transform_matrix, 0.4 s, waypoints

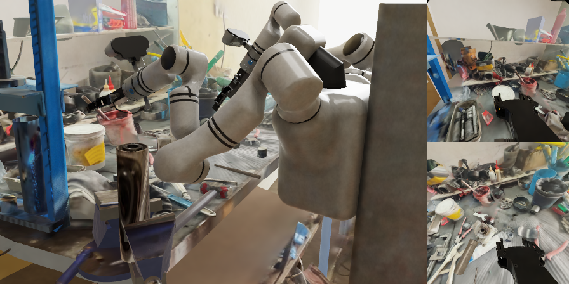R 400 -186 133, 53 12 -84, -1 -99 -14, 62. L 524 181 183, 90 -13 -42, -13 -99 4, 62. Camera -332 928 429, 54 -79 -30, -82 -57 0
right matrix: 0.846 -0.010 0.533 0.400 -0.084 -0.990 0.116 -0.186 0.526 -0.143 -0.838 0.133; gripper: 0.062
left matrix: 0.422 -0.126 0.898 0.524 -0.018 -0.991 -0.130 0.181 0.907 0.039 -0.420 0.183; gripper: 0.062

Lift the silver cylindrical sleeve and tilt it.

right matrix: 0.943 -0.283 0.174 0.368 -0.305 -0.945 0.116 -0.033 0.131 -0.162 -0.978 0.111
left matrix: 0.581 -0.115 0.806 0.523 -0.028 -0.992 -0.121 0.121 0.814 0.048 -0.580 0.215
